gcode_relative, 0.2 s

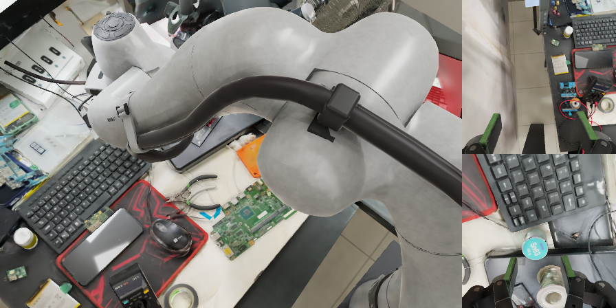R 618 -236 66, 0 1 -100, 98 -20 -1, 60. L 347 236 387, 47 3 -88, 0 -100 -3, 91. Camera 136 -3 958, 31 -32 -89, -72 -70 0

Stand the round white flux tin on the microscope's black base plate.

T1 G91 G1 X-2.8 Y5.5 Z0.0 A-0.4 B-0.2 C-0.8 S59.7
